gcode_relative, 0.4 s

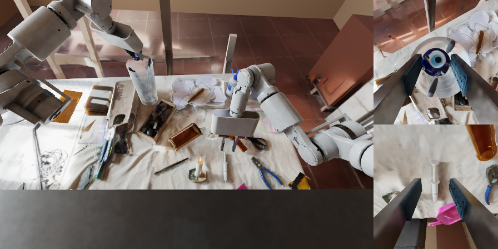R 374 -167 77, -29 2 -96, -9 -100 1, 39. L 707 216 283, 41 -20 -89, -46 -89 -1, 41. Base. Head 0 58. Camera 61 2 763, 53 0 -85, 0 -100 -1

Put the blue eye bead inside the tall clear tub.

T1 G91 G1 X-3.8 Y2.0 Z-1.2 A0.1 B0.6 C-0.1 S40.2
T2 G91 G1 X1.8 Y0.0 Z1.0 A-0.2 B0.0 C0.0 S29.8
